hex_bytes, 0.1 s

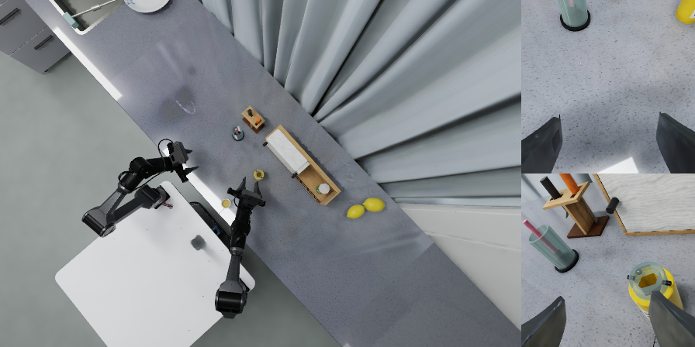R -45 1188 80, 17 39 90, 85 40 -33, 53. L -286 1162 171, 61 76 24, 42 -5 -91, 69. Camera 1299, 0 100 10, 100 0 0

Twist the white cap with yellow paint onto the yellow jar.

7A07737D984978F80875E8008008007FE7F27FE55D
